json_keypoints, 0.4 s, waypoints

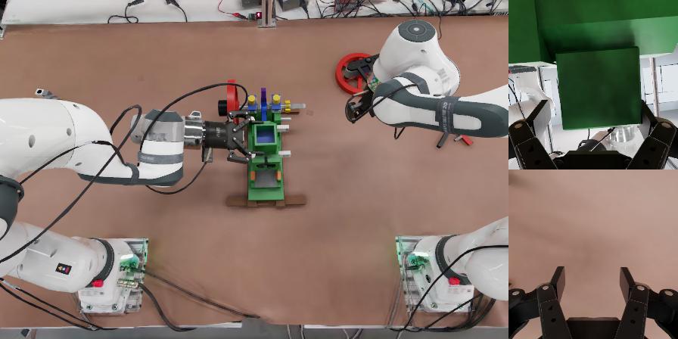R 409 -284 203, -1 0 -100, 33 -94 0, 60. L 329 21 237, 5 -96 -29, 99 2 12, 88. Camera -47 30 1042, 33 2 -94, -1 -100 -3
{"right": {"points": [409.9, -284.2, 322.8, 395.3, -246.7, 202.9, 421.7, -322.2, 202.8]}, "left": {"points": [322.4, 135.2, 271.8, 382.1, 21.5, 243.5, 275.4, 19.7, 230.1]}}

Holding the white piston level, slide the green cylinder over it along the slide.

{"right": {"points": [410.2, -283.0, 321.9, 395.7, -245.9, 201.8, 421.5, -321.8, 201.9]}, "left": {"points": [334.1, 125.8, 273.6, 393.2, 13.9, 237.8, 286.2, 10.8, 231.5]}}
